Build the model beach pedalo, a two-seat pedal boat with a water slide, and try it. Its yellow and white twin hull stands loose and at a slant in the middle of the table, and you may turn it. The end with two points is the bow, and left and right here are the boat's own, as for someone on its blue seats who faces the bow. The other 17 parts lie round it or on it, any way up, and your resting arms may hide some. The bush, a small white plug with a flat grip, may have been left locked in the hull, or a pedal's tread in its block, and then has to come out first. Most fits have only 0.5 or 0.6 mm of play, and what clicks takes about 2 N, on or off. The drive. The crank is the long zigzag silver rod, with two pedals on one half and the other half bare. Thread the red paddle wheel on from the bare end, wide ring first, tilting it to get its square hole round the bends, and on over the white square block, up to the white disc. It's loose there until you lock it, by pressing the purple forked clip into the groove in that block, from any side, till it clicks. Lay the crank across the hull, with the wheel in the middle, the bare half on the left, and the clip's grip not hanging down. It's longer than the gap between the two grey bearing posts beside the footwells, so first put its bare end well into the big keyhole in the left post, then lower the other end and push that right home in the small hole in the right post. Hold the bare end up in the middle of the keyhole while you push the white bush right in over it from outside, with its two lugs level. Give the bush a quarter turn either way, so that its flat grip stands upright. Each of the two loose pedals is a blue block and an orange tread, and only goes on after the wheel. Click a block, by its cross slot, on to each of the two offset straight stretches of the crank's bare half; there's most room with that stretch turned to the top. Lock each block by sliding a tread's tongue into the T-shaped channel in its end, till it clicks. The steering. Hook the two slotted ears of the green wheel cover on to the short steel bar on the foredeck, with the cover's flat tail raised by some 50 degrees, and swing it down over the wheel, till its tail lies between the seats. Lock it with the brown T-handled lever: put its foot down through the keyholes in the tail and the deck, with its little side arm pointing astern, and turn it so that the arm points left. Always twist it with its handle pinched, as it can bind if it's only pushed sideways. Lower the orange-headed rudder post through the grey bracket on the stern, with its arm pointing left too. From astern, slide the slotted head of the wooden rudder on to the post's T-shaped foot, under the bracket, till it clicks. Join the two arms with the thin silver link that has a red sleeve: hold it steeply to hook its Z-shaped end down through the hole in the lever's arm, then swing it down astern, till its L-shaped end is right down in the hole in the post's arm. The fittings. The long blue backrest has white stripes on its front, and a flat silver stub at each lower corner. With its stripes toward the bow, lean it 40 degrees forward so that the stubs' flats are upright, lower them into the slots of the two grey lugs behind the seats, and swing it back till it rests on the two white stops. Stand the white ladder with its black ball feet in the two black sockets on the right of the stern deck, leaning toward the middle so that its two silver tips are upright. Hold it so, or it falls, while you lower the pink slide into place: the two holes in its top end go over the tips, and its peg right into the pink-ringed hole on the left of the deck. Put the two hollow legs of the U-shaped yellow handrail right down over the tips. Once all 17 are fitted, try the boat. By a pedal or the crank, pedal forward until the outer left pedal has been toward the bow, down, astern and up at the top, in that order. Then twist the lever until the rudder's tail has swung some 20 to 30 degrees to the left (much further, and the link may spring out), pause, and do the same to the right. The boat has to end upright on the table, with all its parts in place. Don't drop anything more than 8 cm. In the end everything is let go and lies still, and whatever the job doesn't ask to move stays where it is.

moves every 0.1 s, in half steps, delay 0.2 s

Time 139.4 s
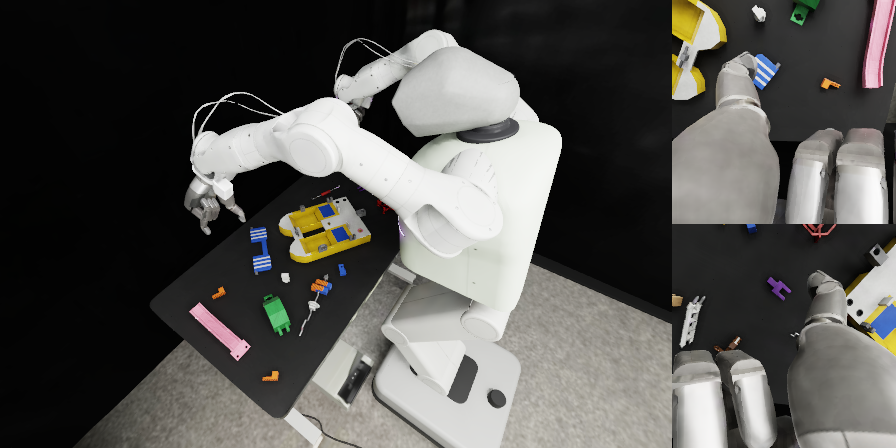C548 R530673525561577481527457414095e574580484 L424660384535586463407530480095e496576364

R519498512501510502500 L492490473
R517498511500508500500 L494492479497500499500
R517500511499508503500 L494494479
R519500512499510503500 L493494475497502499500
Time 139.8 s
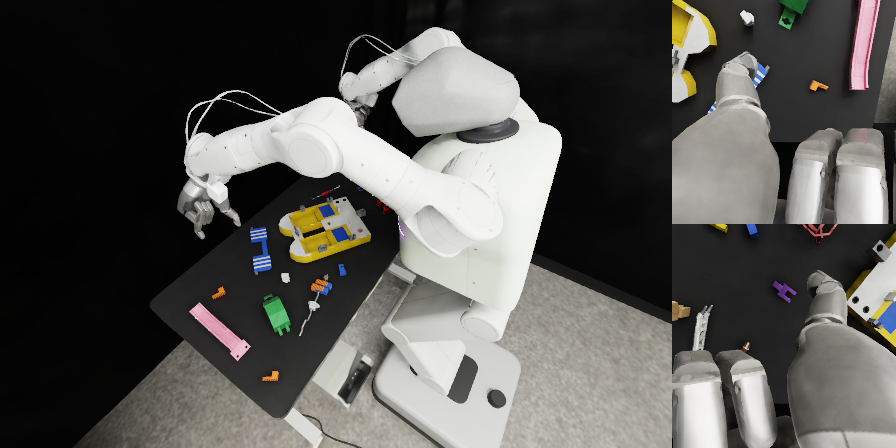C548 R534672527559577477522457412095e576578484 L422658379535585461407529479095e496575362

R520498514501510502500e498492494 L492492473496502500500
R519498512500510500500e495492493 L490490474
R517498511498510501500 L490490474498500501500
R522500513499510503500 L492490473496500500500
